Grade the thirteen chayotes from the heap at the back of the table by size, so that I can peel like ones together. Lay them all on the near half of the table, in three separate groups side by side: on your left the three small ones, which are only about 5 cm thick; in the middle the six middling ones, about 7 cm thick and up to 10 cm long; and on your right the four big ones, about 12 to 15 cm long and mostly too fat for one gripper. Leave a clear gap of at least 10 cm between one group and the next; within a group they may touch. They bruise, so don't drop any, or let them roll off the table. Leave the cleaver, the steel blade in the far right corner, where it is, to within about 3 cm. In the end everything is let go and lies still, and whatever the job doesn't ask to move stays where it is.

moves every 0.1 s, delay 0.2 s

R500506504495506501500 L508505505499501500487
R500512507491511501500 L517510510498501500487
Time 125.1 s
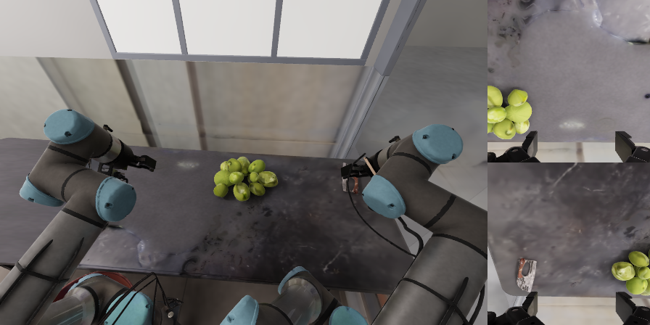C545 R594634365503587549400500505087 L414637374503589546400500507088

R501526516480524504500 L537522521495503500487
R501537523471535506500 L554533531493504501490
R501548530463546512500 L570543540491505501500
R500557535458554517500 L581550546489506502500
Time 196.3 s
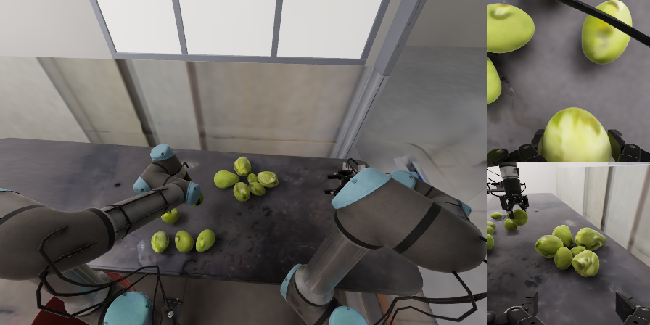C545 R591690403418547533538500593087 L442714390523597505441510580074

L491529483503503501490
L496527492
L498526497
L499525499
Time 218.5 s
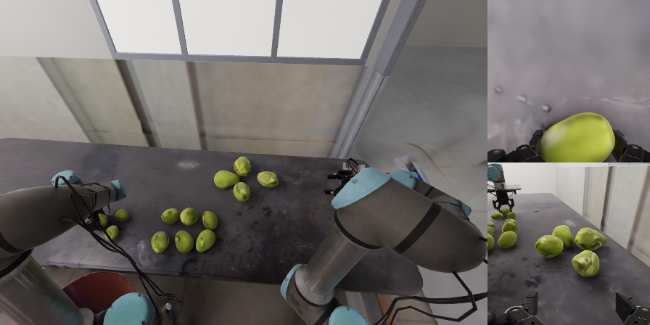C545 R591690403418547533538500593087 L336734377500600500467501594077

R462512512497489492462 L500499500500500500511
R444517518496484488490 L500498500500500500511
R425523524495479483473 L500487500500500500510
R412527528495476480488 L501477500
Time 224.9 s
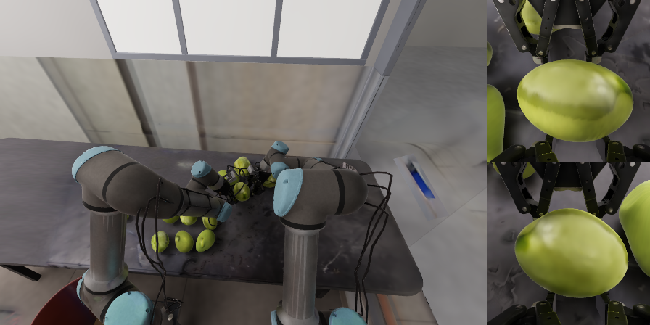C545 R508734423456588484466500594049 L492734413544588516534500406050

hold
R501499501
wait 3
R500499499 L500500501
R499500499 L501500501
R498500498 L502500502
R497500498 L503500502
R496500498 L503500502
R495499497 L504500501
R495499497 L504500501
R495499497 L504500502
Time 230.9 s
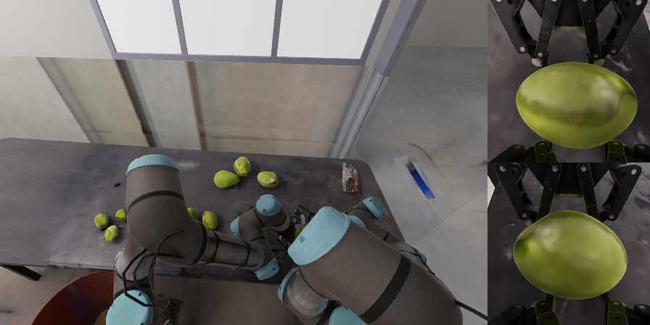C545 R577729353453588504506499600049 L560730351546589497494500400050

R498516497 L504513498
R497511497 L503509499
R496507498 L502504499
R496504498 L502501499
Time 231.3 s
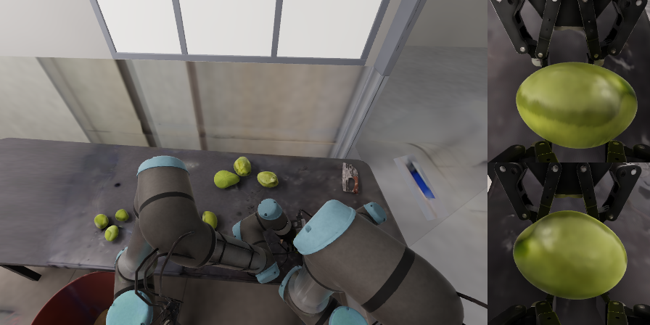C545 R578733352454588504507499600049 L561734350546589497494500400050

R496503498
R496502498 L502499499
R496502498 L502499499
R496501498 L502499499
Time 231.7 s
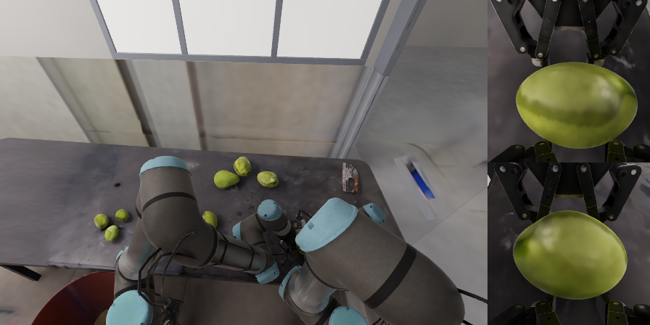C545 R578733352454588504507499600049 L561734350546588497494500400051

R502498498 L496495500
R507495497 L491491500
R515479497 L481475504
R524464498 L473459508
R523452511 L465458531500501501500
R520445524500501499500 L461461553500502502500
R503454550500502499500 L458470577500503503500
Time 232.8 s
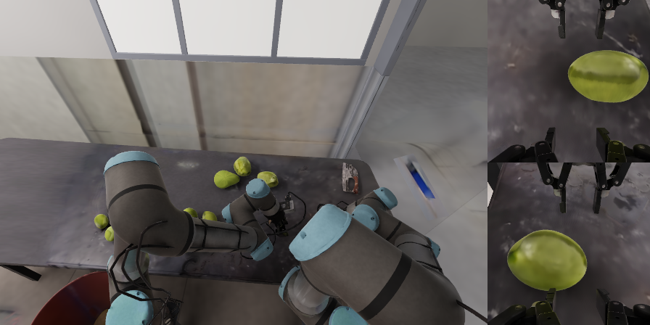C545 R582718364453588504508499600049 L546721370544590496491500400050

R457492611500504500500 L454486617500504504500
R455493612500504500500 L454486617500504504500
R454494613500504500500 L454486617500504504500
R455494612500504500500 L454487617500504504500
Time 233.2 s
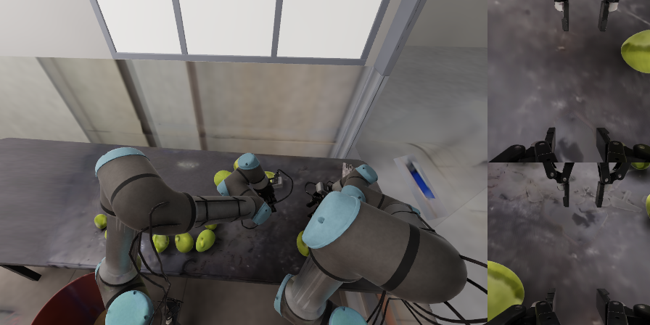C545 R573715390454588506512499599049 L536717398541591495488500401050

R455494611500504500500 L454487616500503504500
R459495600500504500500 L458489606500503504500
R463495590500504500500 L461490596500503504500
R470497571 L469492576500502503500
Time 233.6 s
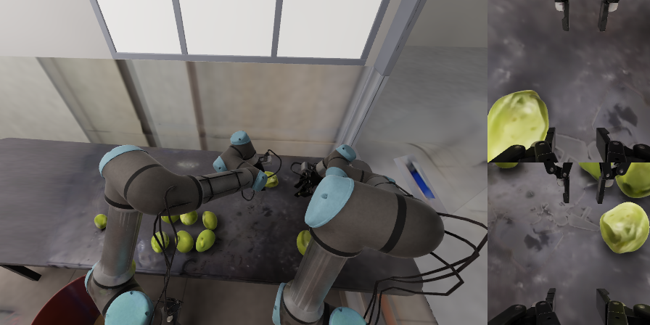C545 R563713416454589507515500599049 L525714426538592494485500401050

R476498555 L475494559500502502500
R484499536 L483496538
R490500522 L490498523
R494500512 L494500512
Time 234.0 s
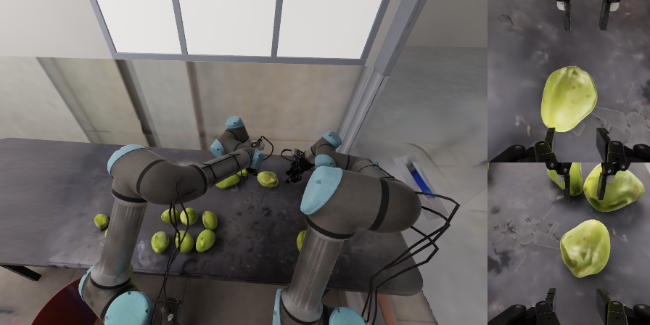C545 R556712433454589509518499598049 L518712443536593493483500402050

R496500506 L497501506
R497500503 L498501503
R498501501 L499501501
hold
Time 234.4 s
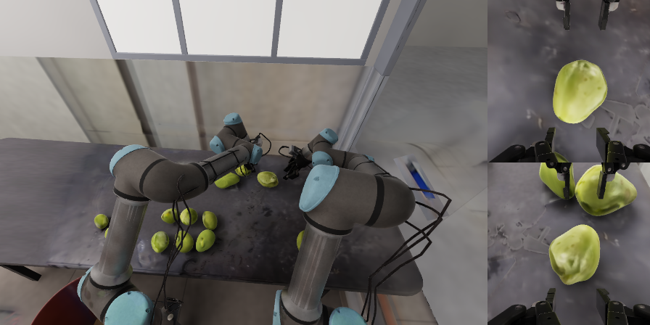C545 R555712435454589509518499598049 L516712446535593493482500402050

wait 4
R502509500 L498509500
R504518500 L497518500
R505528500499500501500 L496529500
R505536500 L496536500
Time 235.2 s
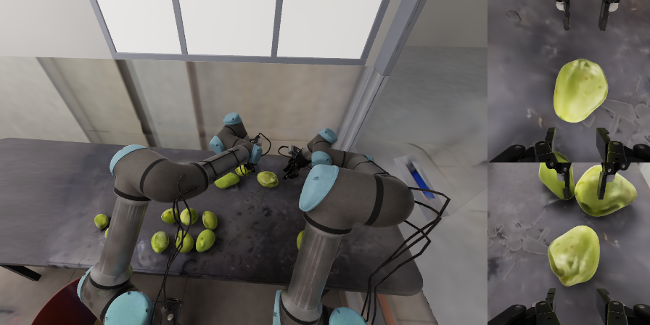C545 R554713436454589509518499598049 L516713446535593493482499402050

R502536500 L498536500
R498534501 L501534499
R494530501 L505531499
R491527502 L507528498
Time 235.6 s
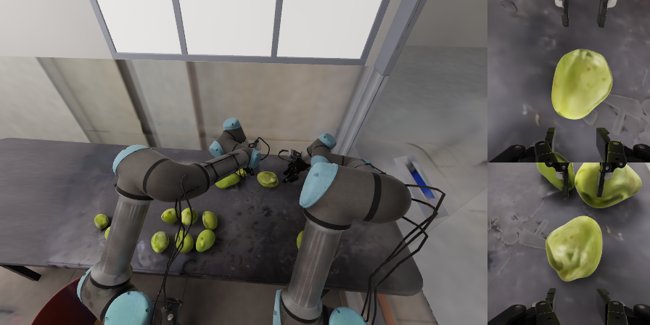C545 R555721436454588508518500598049 L515721446535593493482499402050

R488525502 L510527498
R487524502 L511526497
R486523502 L512525497
R486523502 L512524497
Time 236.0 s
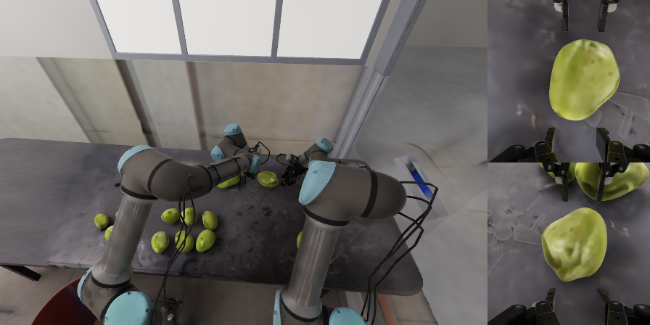C545 R552728437454588508518500598049 L517728446535593493482499402050

R485519502 L514520497
R484516502 L515517497
R487511501 L512512497
R491507501 L509507498
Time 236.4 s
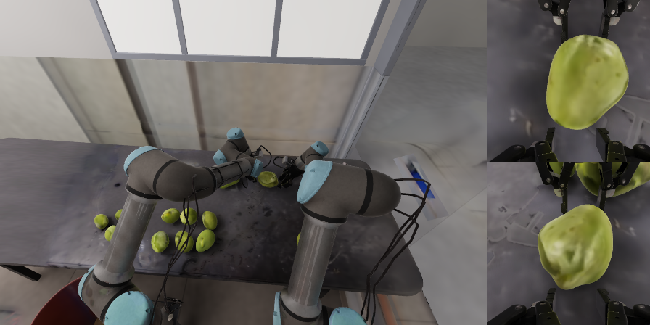C545 R549733437454588508518500598049 L520733445535593493482499402050

R495504500 L506503499
R497503500 L504501500
R499502500 L503500500
hold
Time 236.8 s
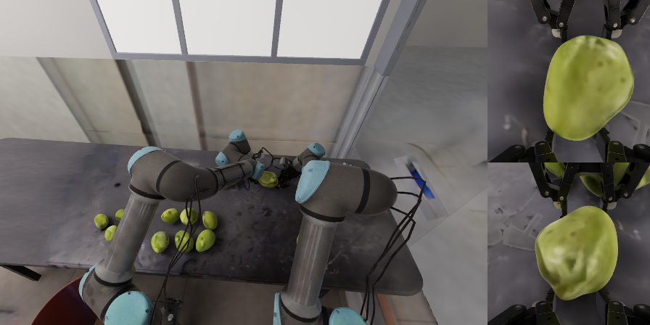C545 R547734437454588508518500598049 L522735445535593493482499402050

hold
hold
hold
hold
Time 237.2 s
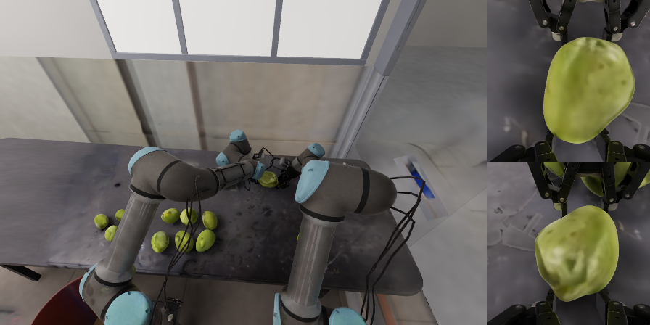C545 R547734437454588508518501598049 L522735445535593493482499402050

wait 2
R499499500
R498499500 L501500499
R497499500 L502500499
R497499500 L502500499
R497499501 L503500499
R497499501 L503500499
R496499502 L504500498
R500500500 L500500500
hold
R501500500 L499500500
R502500500 L498500500
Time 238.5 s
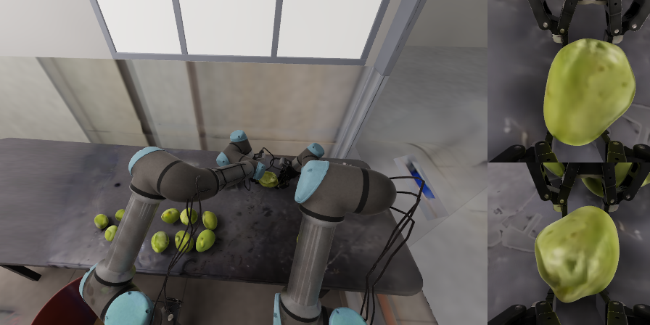C545 R547734437454588508518501598049 L522735445535593493482500402051

R503500500 L497499500
R503500500 L497500500
R501500500 L499499499
R498499501 L501499499
R498493501 L502492499
R498487501 L502486499
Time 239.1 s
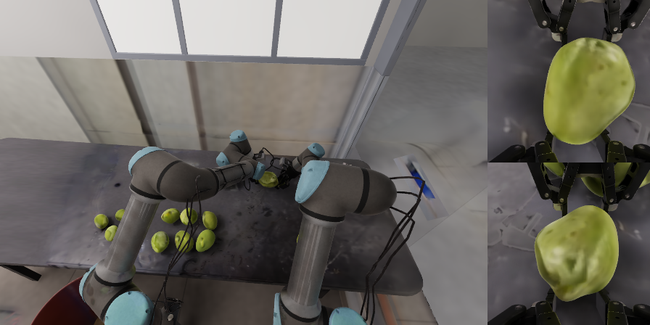C545 R547734437454588508518501598049 L522735445535593493482499402050

R498480501 L502479499
R499474502 L502473500
R499478502 L502477500
R499483501 L501482500
R499489501 L501488500
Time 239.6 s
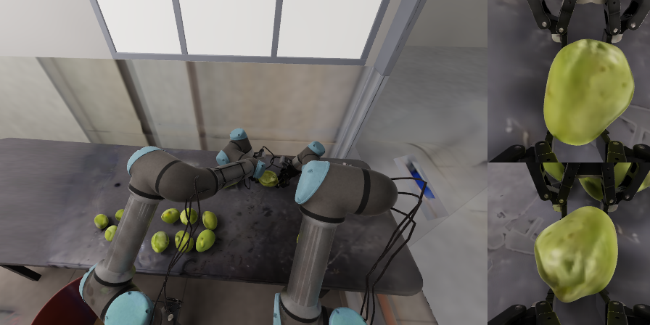C545 R547730437454588508518501598049 L522730445535593493482499402050

R499493501 L501492500
R499495501 L501494500
R499496501 L502495500
R499496501 L502495500
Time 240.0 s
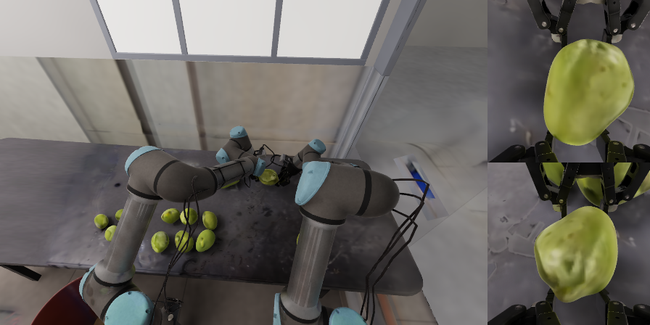C545 R547729437454588508518501598049 L522729445535593493482499402050

R499497501 L502496500
R497497494 L502495492
R495496486 L502495484
R493496468500501500500 L500495466
R492496452 L499495451500502500500
R490496434500503500500 L497495434
R489496421500503500500 L496494422501503499500
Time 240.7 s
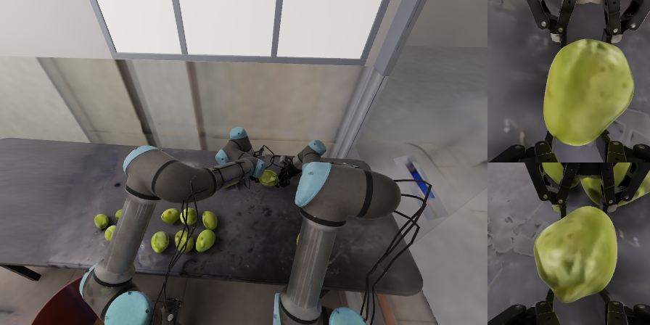C545 R546728431454588508519501598049 L522729438534594493482499402051

R488496412501503500500 L495494413501504499500
R487496407501503500500 L494494408501504499500
R487496404501503501500 L494494405500504499500
R487496403500503501500 L494494404500504499500
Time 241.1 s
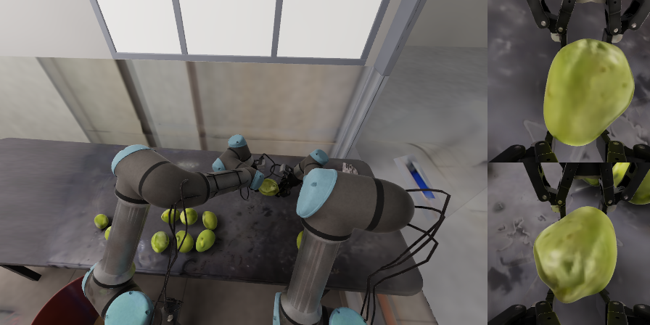C545 R545728414455589509521501598049 L520728421534594492480499402051

R487497402500503501500 L494494403500504499500
R486497402500503501500 L493494403500504499500
R486497402501503501500 L493494403500504499500
R486497402501503501500 L493494403500504499500
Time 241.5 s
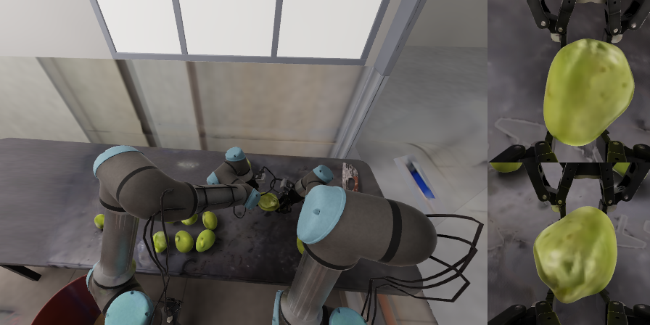C545 R543727390455589510524501597049 L518728399534594491477499403051

R487497403501503501500 L493495404500504499500
R487497404501503501500 L493495405501504499500
R487498412500503501500 L494495413501503499500
R488498419 L494496420501503499500
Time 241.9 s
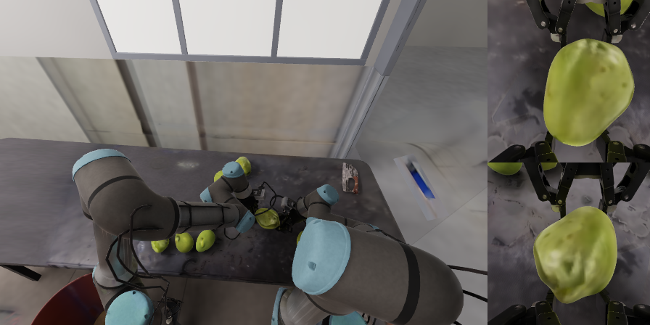C545 R540726367455589511526501596049 L517727376533594490475499403051

R490504437 L496501437500503498500
R492510452500502500500 L498507452
R494516470 L500512469
R496519483 L501515481
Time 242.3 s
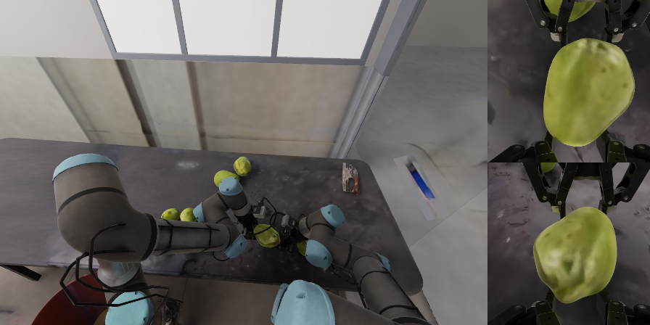C545 R539726348455589512528501596050 L515727358533594490473499404051

R497519491 L502516489
R498519496 L503517494
R498514498 L503512496
R498509500 L503508497
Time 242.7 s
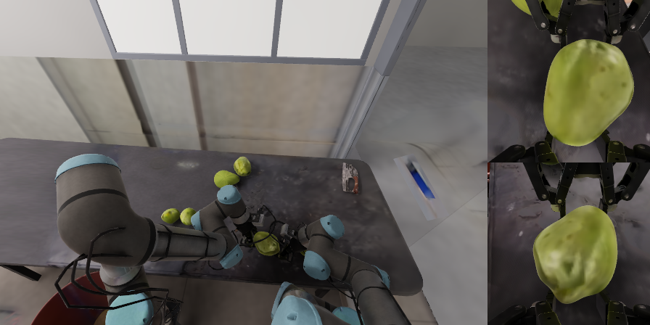C545 R538731344456589513529501596050 L515731354534594490472499404051

R498505500 L503503498
R498502501 L503500498
L503499498
L503498498
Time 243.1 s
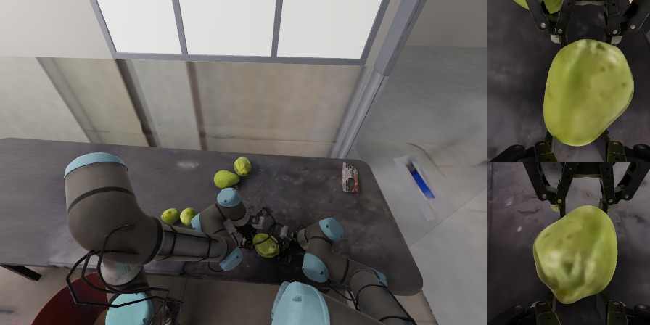C545 R538733344456589513529501596050 L515733354534594490472499404051

L503498498
L503498498
L503498498
R504495499 L499495500
R509492497 L494491501
R517475495 L488475505
R525460494 L481461510
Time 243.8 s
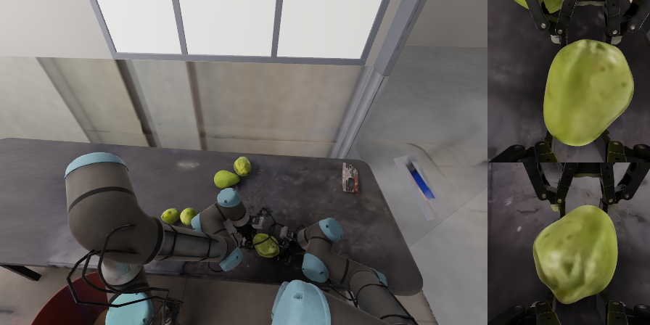C545 R538733344455589513529501596050 L515733353534593489472499404051

R525450510501499500500 L477458531500499500500
R522445526501497499500 L476459550
R509456555500496498500 L475465573500498500500
R498467579500494497500 L474471590500497500500
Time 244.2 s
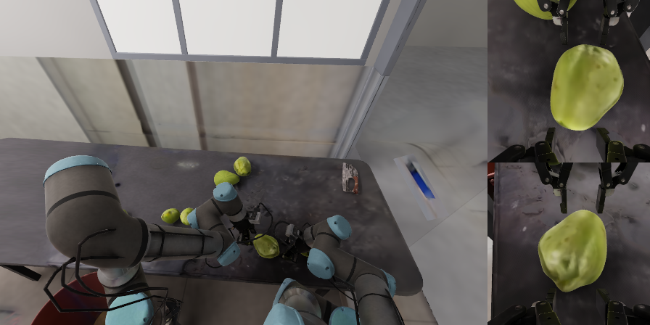C545 R543724344455588513529501596049 L510725358534593489472499404050

R487479598499493497500 L474475602500497500500
R481487612500492497500 L473479608500497500500
R477492619500492497500 L473481612500497500500
R474495622500492497500 L472481613500497500500
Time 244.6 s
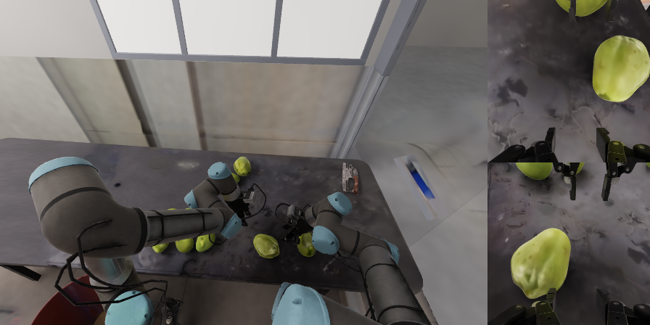C545 R543716363456589510524501597049 L505718379534593490474500403050

R473496623500492496500 L472482614500497500500
R473497623500492496500 L472482614500497500500
R473496623500492496500 L472482614500497500500
R473496623500492496500 L472482614500496500500
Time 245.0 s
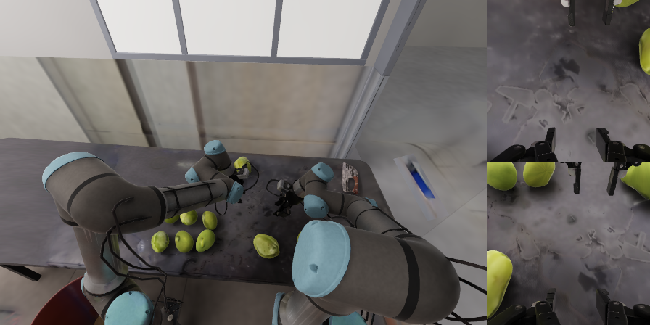C545 R536714395458591506516501599049 L497713410535593491476500403050

R473496622500492497500 L472482614500496500500
R474496622500492497500 L472482614500496500500
R474496621500492497500 L473483612500497500500
R475496620500492496500 L473483610500497500500
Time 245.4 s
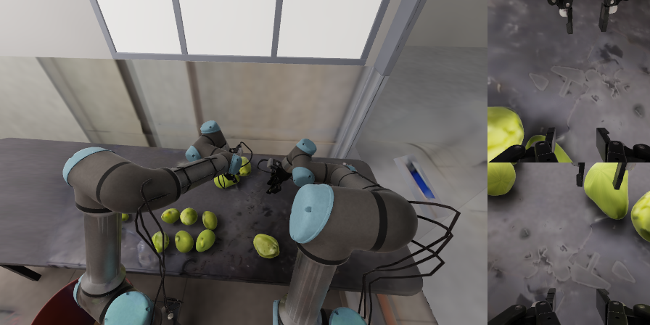C545 R530713421460592504511500599049 L492709434535593492479500402050

R477496609500492497500 L476493596
R479496598500493497500 L479504582
R483497577500494498500 L484514556
R486497560500496498500 L490521535
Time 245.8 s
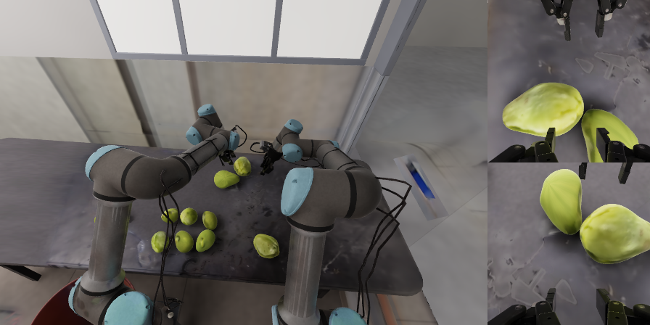C545 R524712449463593501504500600049 L486706459535593493481500402050

R491498539500497499500 L494518519
R494499524 L496513509
R497499513 L498508504
R499500506 L499504502
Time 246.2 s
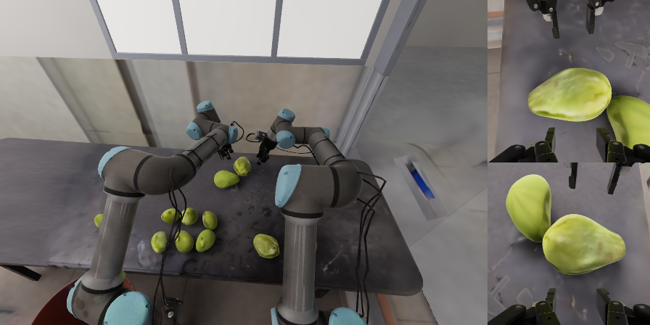C545 R521712462464593500501500600049 L483710468535593493482500402050

R499499503 L499502501
hold
hold
hold
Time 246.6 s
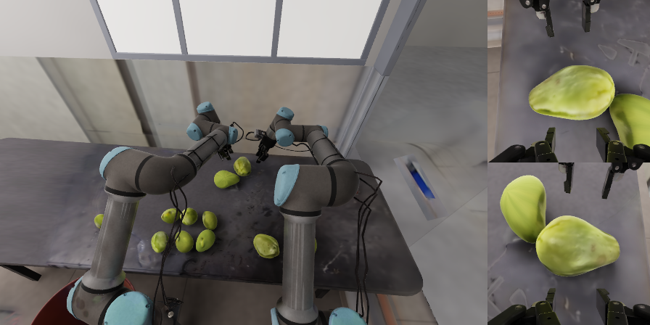C545 R520712464464593500500500600049 L483711468535593493482500402050

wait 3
R501510500 L498509501
R502519501 L497518502500499500500
R501530501 L495529502
R501538501500500499500 L494538502
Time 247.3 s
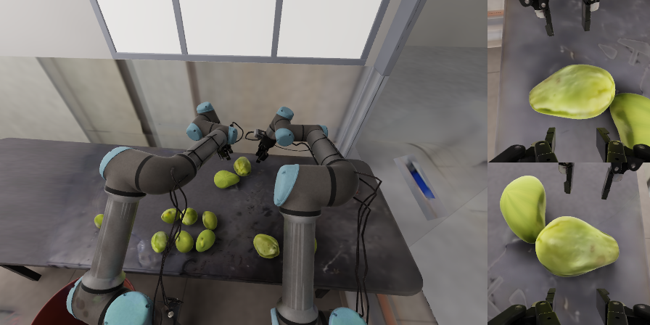C545 R520713464464593500500500600049 L483713469535593494482500402050

R499538501 L497538501
R497535501 L500536500
R494532500 L504532499
R492529500 L507529498
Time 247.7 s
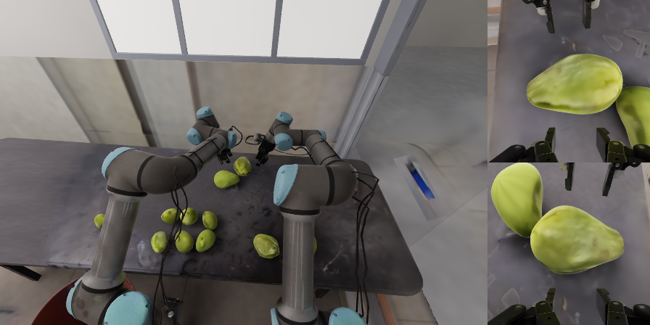C545 R520721465464593500500500600049 L482720469535593494482500402050

R491528500 L509528497
R490527500 L511527497
R489526500 L512526497
R488525499 L513525497
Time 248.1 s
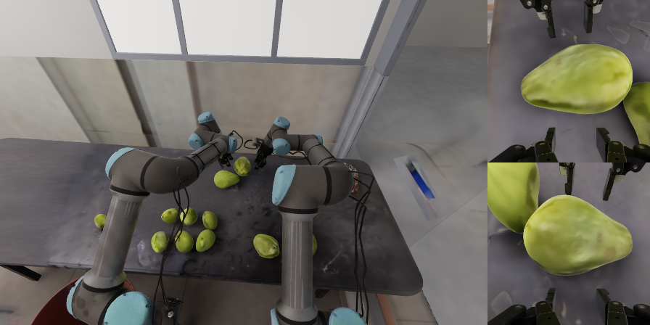C545 R518727465465594500500500600049 L483727469535593494483500402050

R486522499 L514522496
R485518499 L516518496
R488513499 L512513496
R491508500 L509508497
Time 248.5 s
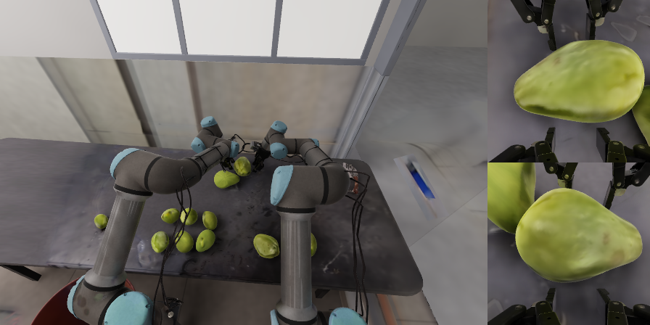C545 R515733465465594500500500600049 L486733468535593494483500402050

R495505500 L506505498
R498503500 L503503498
L502502498
L501502499
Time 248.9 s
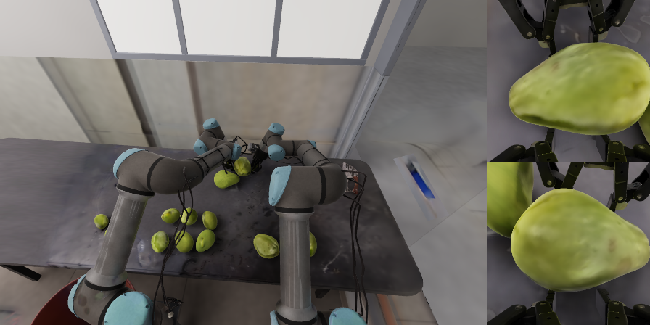C545 R514735464465594500500500600049 L488734468535593494483500402050

L501501499
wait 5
R499500500 L500500500
R498500500 L502500499
R497500500 L503500499
R497500500 L503500499
R497500500 L503500500
R496500500 L503500500
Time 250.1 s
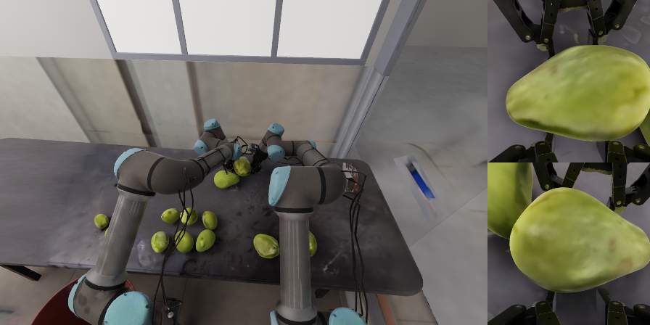C545 R513735464465594500500500600049 L489735468535593494483500402050

R496500501 L504500500
R496500500 L504500500
R500500500 L500500500
hold
R501500500 L499500500
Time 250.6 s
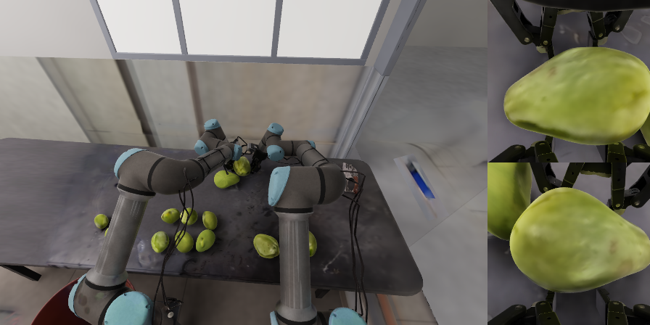C545 R513735465465594500500500600049 L488735467535593493483499402050

R502500499 L498499500
R503501499 L497499500
R503501499 L497499501
R501500499 L500498501
R499500500 L502497501
R499493500 L503491500
R499487500 L503485500
R499481500 L502478500
R500475500 L502472501
R500477500 L502475501
R500482500 L502481501
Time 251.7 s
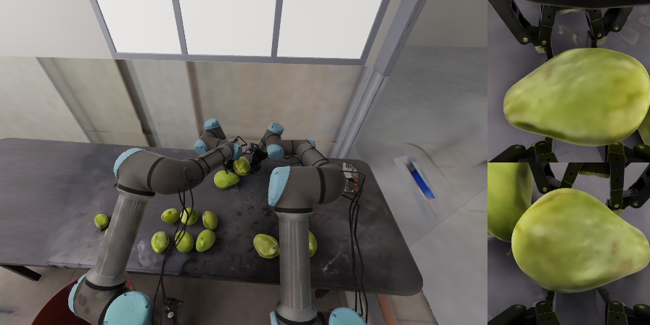C545 R512733465465594500500500600049 L489733467535594493483499401050

R500488500 L502486501
R500492500 L502491501
R500494500 L502493501
R500495500 L502494501
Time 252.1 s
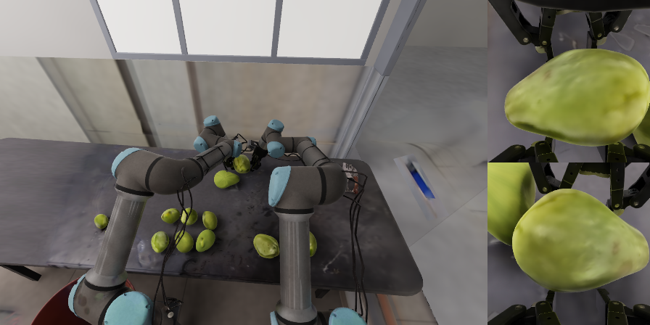C545 R512730465465594500500500600049 L489730467535594493483499401050

R500496500 L502494501
R500496500 L502494501
R505496497 L510494498
R510496493500501500500 L518494494
R526496484500502500500 L533494486501502500500
R539496477501504500500 L546495479500504500500
R553495466501505500500 L560495469500505500500
